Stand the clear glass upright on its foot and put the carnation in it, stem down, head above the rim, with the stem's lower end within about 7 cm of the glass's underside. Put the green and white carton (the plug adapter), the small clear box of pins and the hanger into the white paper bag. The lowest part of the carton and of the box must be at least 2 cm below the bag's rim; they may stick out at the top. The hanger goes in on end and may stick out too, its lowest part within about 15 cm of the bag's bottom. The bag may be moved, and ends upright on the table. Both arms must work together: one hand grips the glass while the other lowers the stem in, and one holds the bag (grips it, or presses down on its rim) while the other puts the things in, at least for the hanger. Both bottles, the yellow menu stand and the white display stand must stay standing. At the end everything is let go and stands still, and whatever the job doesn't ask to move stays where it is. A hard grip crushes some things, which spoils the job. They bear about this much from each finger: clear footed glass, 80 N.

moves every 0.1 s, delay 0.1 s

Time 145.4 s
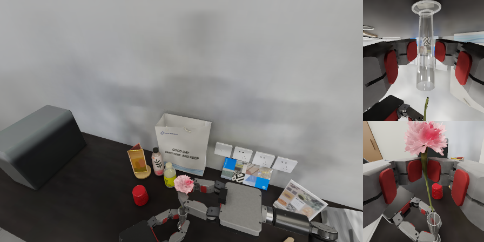C539 R501644332407513535537515592008e636619251 L505703333580522556443497582029e411626253 E500537

hold
R501504499 L500501500
R503508498
R502512498 L500501500
R500514499
R500514500
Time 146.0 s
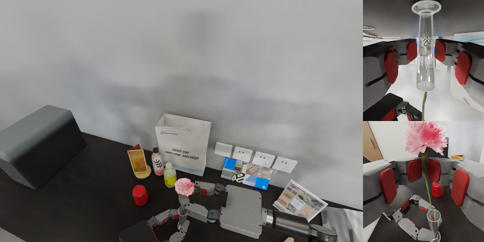C539 R501648331407514535536514592008e635620250 L505703333580522556443497582029e411626253 E500537

R500514501
R500515501
R500515500
R500512500
R500512500
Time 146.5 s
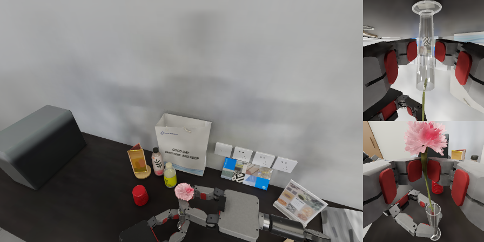C538 R501655331407514535536514592008e631622249 L505703333580522556443497582029e411626253 E500537

R500514500 L500501500
R500514501
R500514501
R500514500 L500501500
R500513500
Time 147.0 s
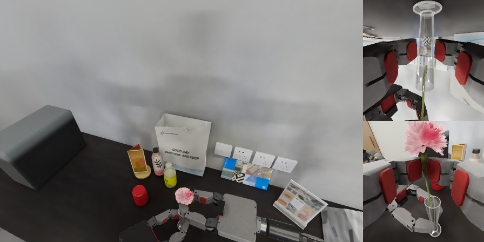C538 R501663331407514534536515592008e628624249 L505703333580522556443497582029e411626253 E500537

R500512501
R500507501
R499506500
R500508500
R500509500
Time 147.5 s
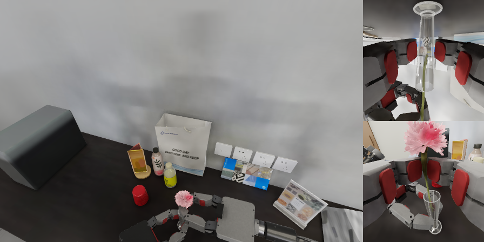C538 R501668331407514534536515592008e625625250 L505703333580522556443497582029e411626253 E500537

R500507501
R500507500
R500506500 L500501500
R500506500
R500505501
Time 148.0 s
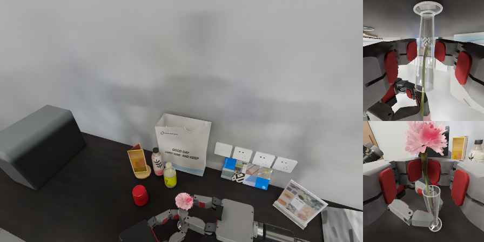C538 R501671331407514534536515592008e623625250 L505703333580522556443497582029e411626253 E500537

R500505501
R500504500
R500503500
R500503500
R500503500
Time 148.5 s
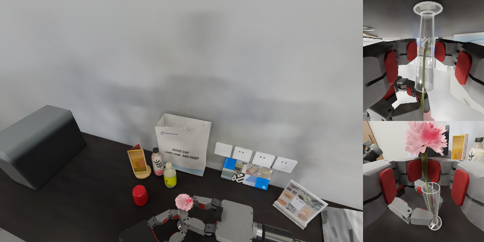C538 R501673331407514534536515592008e622626251 L505703333580522556443497582029e411626253 E500537

R500503500
R500503501
R500503500
R500502500
R500502500
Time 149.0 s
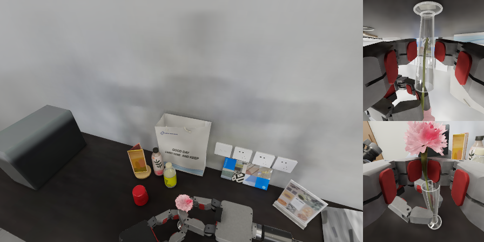C538 R501674331407514534536515592008e621626251 L505703333580522556443497582029e411626253 E500537

R500503500
R500503501
R500503501
R500502500
R500502500e495502496
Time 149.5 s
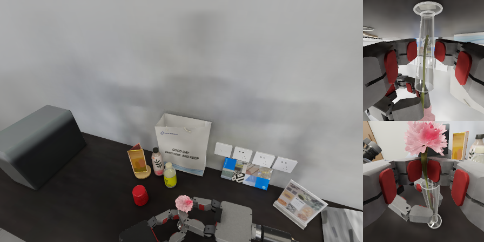C538 R501676331407514534536515592008e620626252 L505703333580522556443497582029e411626253 E500537

Re495502496
hold
hold
hold
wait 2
R500500500500500500540
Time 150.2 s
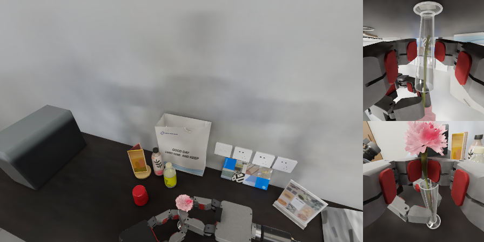C538 R501675332407513535537514592008e619626251 L505703333580522556443497582029e411626253 E500537

R500501500500500499540
R500501500500500499540
R500500500500500500540
R500500500500500500540
R500500500500500500524
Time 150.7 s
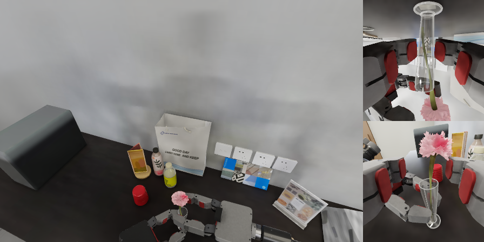C538 R501676332407514535537515592097e619626251 L505703333580522556443497582029e411626253 E500537

R500500500500500500509
hold
hold
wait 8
R512487496
R523473491
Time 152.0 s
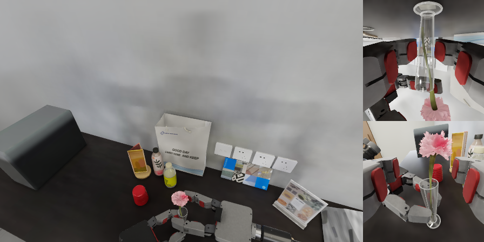C538 R503673331407513535537515592106e622625249 L505703333580522556443497582029e411626253 E500537

R528470489
R529470488
R529469488
R529470489
R528471489
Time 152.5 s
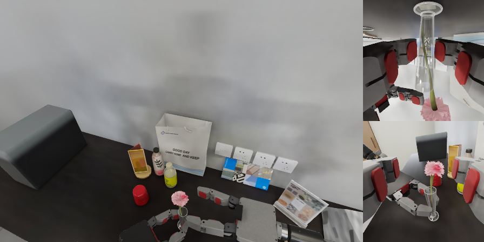C538 R516654325407513535537515592106e637617240 L504701332580522555444497583029e409624253 E500537

R528470489
R516483493
R504497497
hold
hold
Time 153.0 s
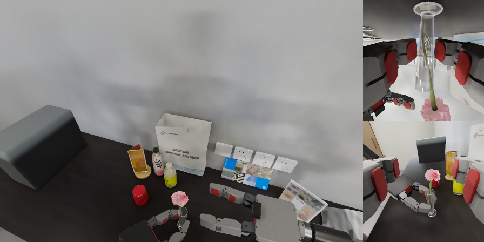C538 R523646322408514536538514592106e646611235 L504701332580522555444497583029e409624253 E500537

hold
L500501500500500500518
L500501500500500500518
L500501500500500500505
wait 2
L500500500500500500505
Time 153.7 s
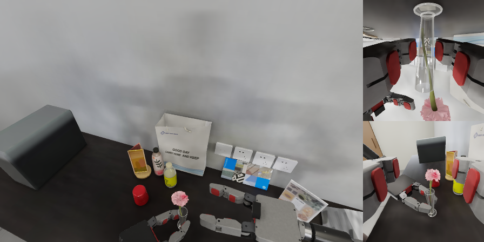C538 R523646322408514536538514592106e646611235 L504702332580523555444497583047e409624253 E500537

hold
hold
hold
hold
hold
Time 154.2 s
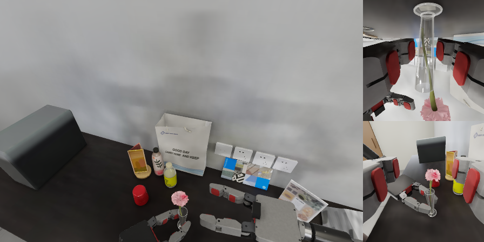C538 R523646322408514536537514592106e646611235 L504702332580523555444497583045e409624253 E500537

hold
L500501500500500500506
hold
hold
L500500500500500500505
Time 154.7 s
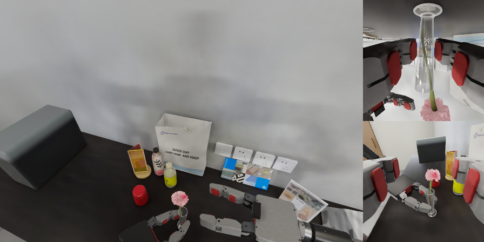C538 R523646322408514536537514592106e646611235 L504702332580523555444497583045e409624253 E500537

hold
hold
hold
L500500500500500500506
hold
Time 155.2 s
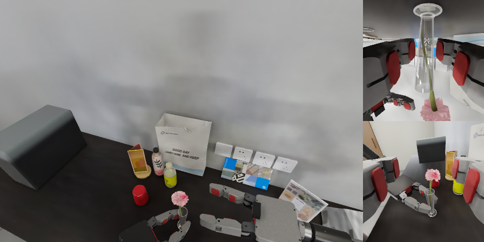C538 R523646322408514536537514592106e646611235 L504702332580523555444497583046e409624253 E500537

L500500500500500500540
L500500500500500500540
L500500500500500500536
L500500500500500500525
L500500500500500500510
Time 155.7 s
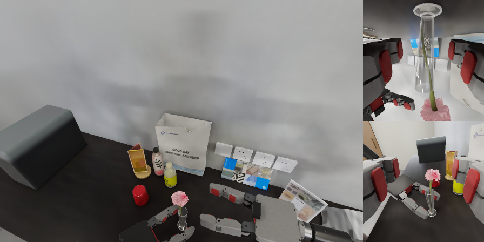C538 R523646322408514536537514592106e645611235 L504702332580523555444497583106e409623253 E500537

hold
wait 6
L488485492
L480491486500502500500
R500498500 L484488488499500502500
L493479495e503515425
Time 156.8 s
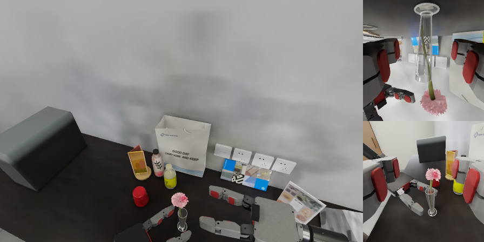C538 R526651320407514535537514592106e648614235 L500705328580524555444497582106e409627242 E500537

R500503500 L489462487e494512419
R500505500 L479454482e483503429
R500503500 L473458476e478495443
L473464476
L484481487
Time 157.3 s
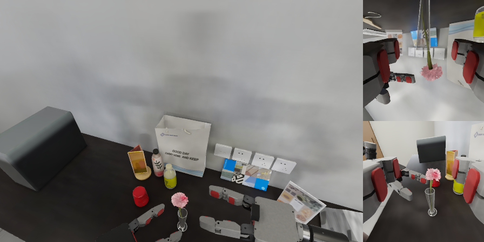C538 R523649325407514534536514592106e645612241 L486682324579523557442497581106e402626218 E500537

L496496495
hold
hold
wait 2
L500479497
L500459493
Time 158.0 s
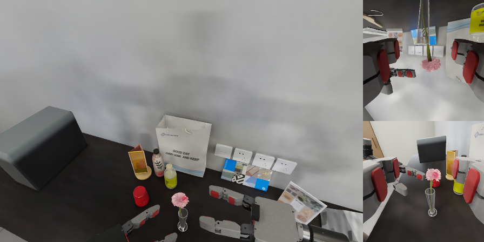C539 R523651320408514536538514591106e644614233 L485679319580523555444497583106e397626209 E500537

L501451491
L501452491
L500451492
L500452492501500498500
L500472495500499499500
